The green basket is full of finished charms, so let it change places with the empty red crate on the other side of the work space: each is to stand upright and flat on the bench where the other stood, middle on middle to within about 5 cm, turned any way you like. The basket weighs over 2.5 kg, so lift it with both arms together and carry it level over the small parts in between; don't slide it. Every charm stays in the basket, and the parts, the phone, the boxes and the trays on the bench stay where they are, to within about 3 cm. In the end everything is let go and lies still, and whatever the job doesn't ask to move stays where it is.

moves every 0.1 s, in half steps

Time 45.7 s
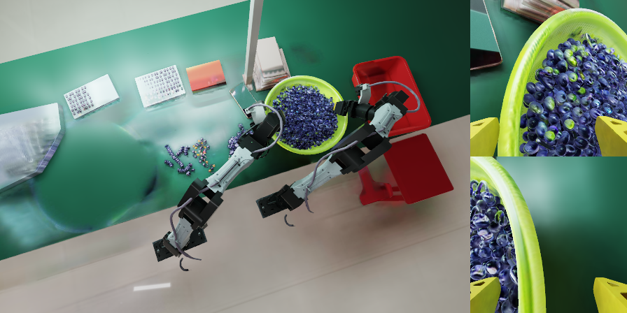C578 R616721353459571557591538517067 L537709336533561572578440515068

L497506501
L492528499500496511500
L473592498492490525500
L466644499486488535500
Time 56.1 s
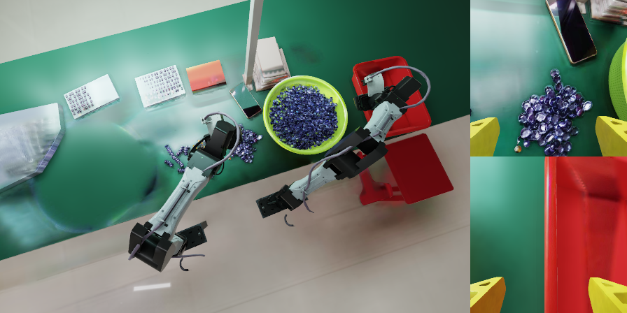C578 R638709357516578560592465520060 L493697315515576563593467517069

R499490502
R499494502
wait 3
R494502510
R489500521
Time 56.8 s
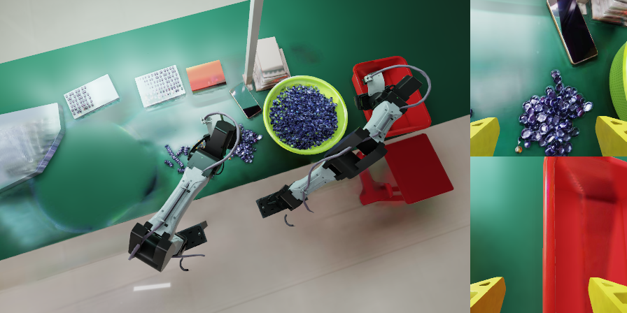C578 R638708358517578561591464521060 L492697316515576564593468517069

R497524523
R511546520
R524572510
R523602503494504508500
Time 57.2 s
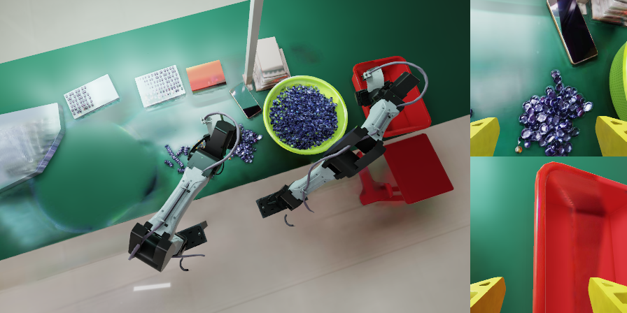C578 R639707363520573565589458519060 L492697316515576564593468517069

R515604495490504513500
R514606493489502515500
R516592493493502512500
R519586495494502510500
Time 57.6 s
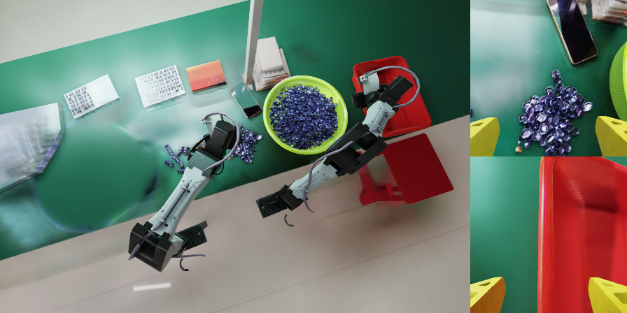C578 R640715364519574564589460520060 L492697316515576564593468517069

R515582489494502510500
R516578487494502510500
R514574486494502510500
R514572486494502510500
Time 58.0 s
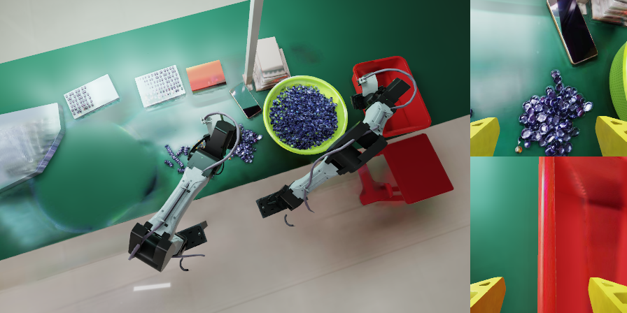C578 R641719364520574564589460520060 L492697316515576564593468517069

R512574486494502510500
R512574486494502510500
R512570486491500511500
R511568485491500511500
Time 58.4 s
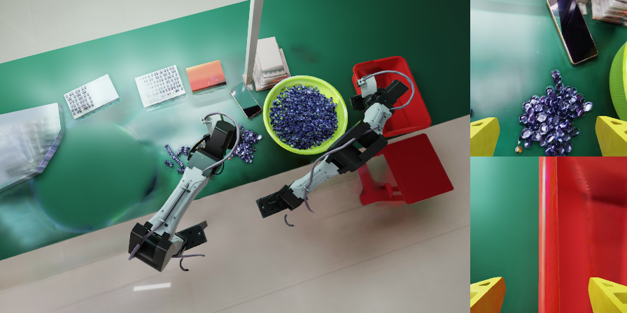C578 R642722364519575563590460519060 L492697316515576564593468517069

R512564487494500510500
R511554489494500508460
R511550489496500509460
R511548489496500509461
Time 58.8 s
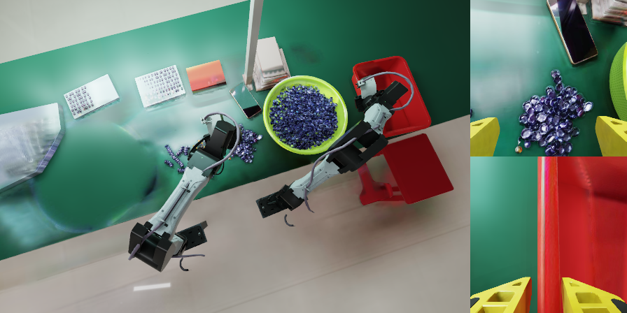C578 R643723364520575563590460519018 L492697316515576564593468517069

R506550490494500510479
R502552490494500510485
R504552491494500510485
R502552490494500510485
R502552490494500510490
R502552490494500510490
R502552490494500510490
R502552490494500510490
R502550490494500510490
R502550490494500510490
R502550490494500510490
R502550490494500510490
R504534491494500510490 L481496494498502504500
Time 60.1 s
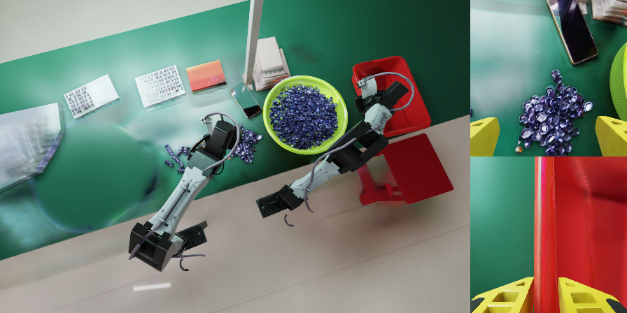C578 R643723364519575564590460519016 L492697316514576563593468517069

R505520489494500510490 L461494489497502507500
R500504489494502510490 L437490481495502513500
R498488488494502508490 L425480472496506516500
R498480488495502507490 L433466473499508513500
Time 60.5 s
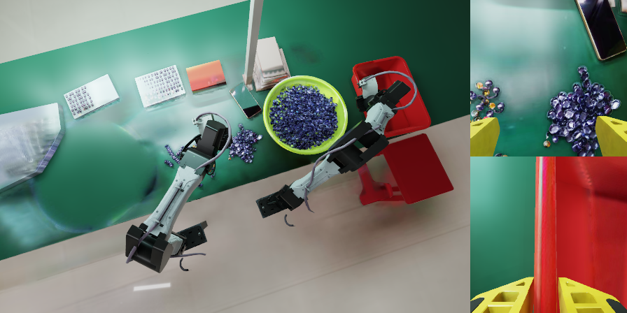C578 R643723363517577562590463521016 L481699313507581559595477521069

R497462490498502506490 L433460473502510512500
R497442490 L432466472499510513500
R497432492 L436472472499510513500
R498416495 L436472472499510513500
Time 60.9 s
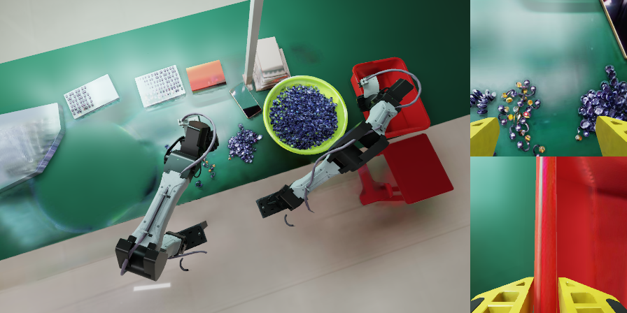C578 R641721362514580559592468522016 L469696310501582557597485520069

R498400495505502498490 L432474470497512514500
R500392496507502494490 L436474472497510514500
R503378499510502491490 L436474472498512514500
R504366502511502489490 L434472471498512514500
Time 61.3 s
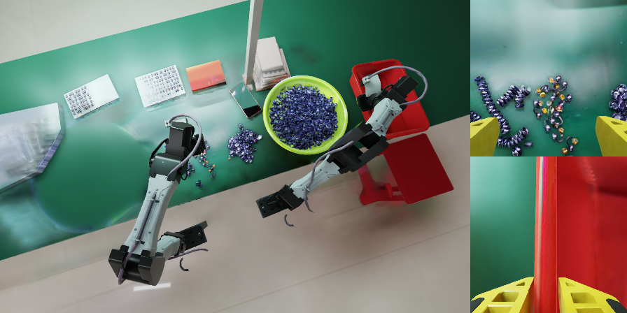C578 R639717359509583555594475524016 L456695306494585553598494519069

R507360505514502486490 L437474470498512514500
R506350507518502483490 L437474470498512514500
R505340509519502480490 L436476467496512516500
R507350509520500478490 L457478474498510510500
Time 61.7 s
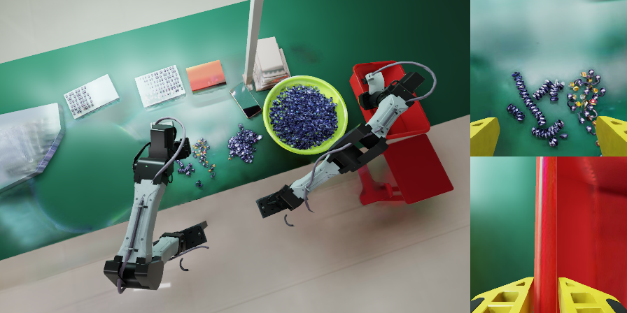C578 R637711358506585552595479523016 L444693302488586549598503518069

R511350511523500475490 L467478480501512509500
R502348505521500476490 L459476474500510511500
R491344501520500478490 L439474464497506514500
R497354503521500476490 L458476472500506511500
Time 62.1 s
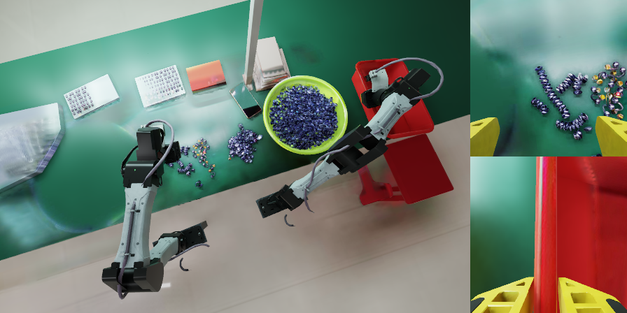C578 R636705356506585552595480522016 L435692298483587547598510517069

R500354506521500474490 L466476477501508509500
R488356502521498474490 L455476473502498505500
R478354495521496476490 L435474463503486503500
R474356494518494477490 L440472462506484502500
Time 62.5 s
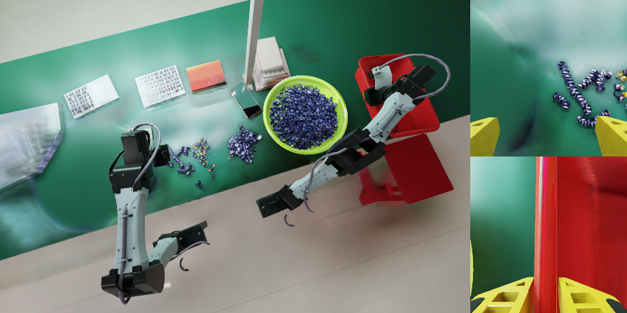C578 R634698355507584553595478522016 L425690295478587545597513522069

R463362489517492479490 L443474459504482500500
R457368489518492477490 L440478456504478500500
R457374489520490478490 L443480459503480499500
R438382477517488479490 L448478459504480500500
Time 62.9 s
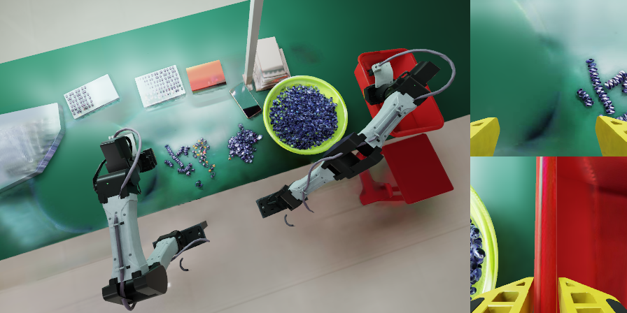C578 R629689353508583555594476523016 L414688288472587541593514535069

R426396470516484483490 L448476457504480500500
R415408465513482484490 L446472457506478500500
R410418466513480484490 L445472456506478500500
R409426465515478485490 L446470457506478500500
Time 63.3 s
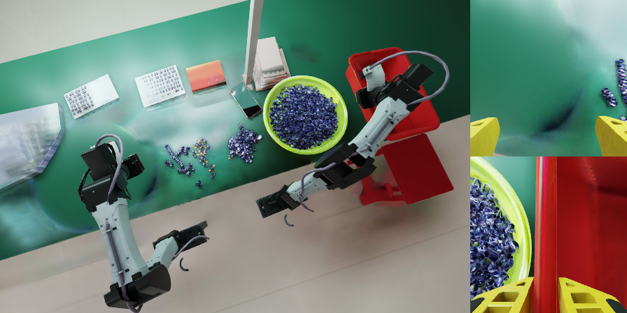C578 R616684347505583556593476528016 L403688281466587535586514548069

R411432464515476485490 L446468457506478500500
R413436464515474485490 L448464457508478501500
R415438465516474483490 L448460459511478505500
R413440464518472483490 L449456460511478505500
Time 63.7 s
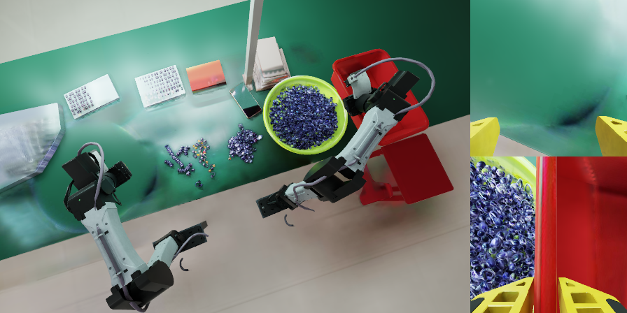C578 R603683340500583556590475537016 L393688272462588528578514561069

R412442462517470485490 L450456458511478505500
R413446460516470487490 L449456455511476505500
R413450460516468487490 L449458455510476506500
R413454460516468487490 L452462454510478506500
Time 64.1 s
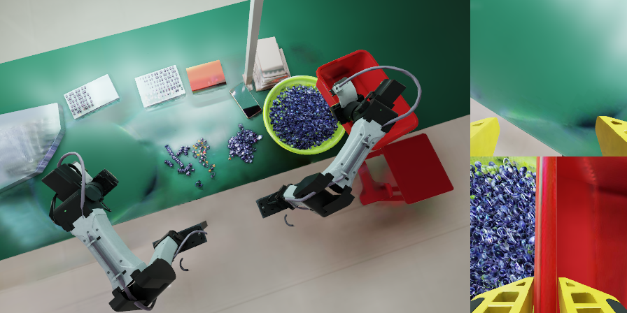C578 R590681333493582557585475547016 L383686263457588522567514573069

R413456458516466487490 L452464452508478506500
R412456457515466489490 L455464451508478506500
R413458458517464490490 L455466451508478506500
R413460458517464490490 L456470450508476506500
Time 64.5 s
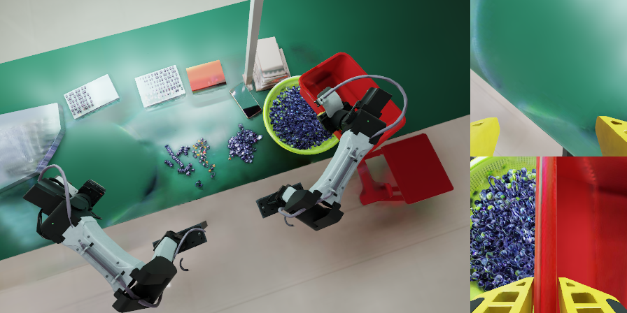C578 R577679326485582556577474558016 L375685253454587515554514583069

R414462456517462490490 L456472450507476505500
R414464456516460492490 L456474450507476505500
R414466456518460492490 L456474450507478505500
R413468458518460492490 L457476448507478505500
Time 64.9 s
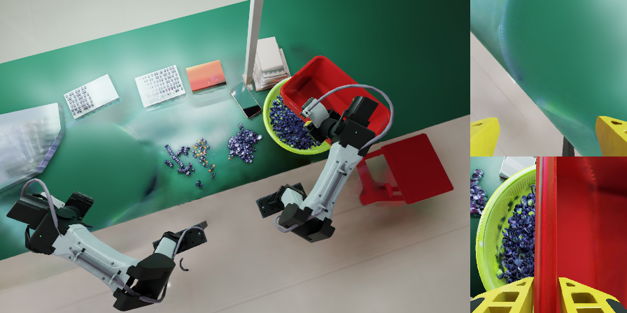C578 R564678318476581553567474570016 L368685242452587508540514590069

R412470456518458494490 L457476448506478507500
R414470456518458494490 L457476448506476507500
R416472457518458494490 L455474447506476507500
R414474456517458496490 L455474445507476509500
